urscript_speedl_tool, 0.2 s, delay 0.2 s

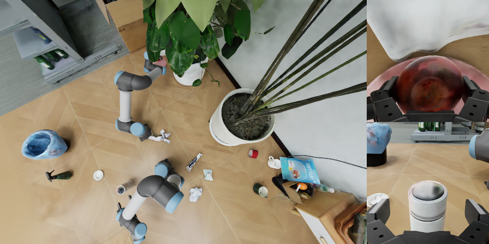R -453 1190 -343, -55 25 80, 82 0 57, 85. L -280 1373 1057, 17 82 55, 96 0 -29, 66. Camera 1437, 0 97 22, 100 0 0

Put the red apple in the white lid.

speedl(in_tool([0.000, 0.000, 0.000, 0.00, 0.00, 0.00]), a=5) # right
rq_move(0) # right
speedl(in_tool([-0.049, -0.065, -0.205, 0.06, -0.01, -0.09]), a=5) # left
rq_move(177) # left
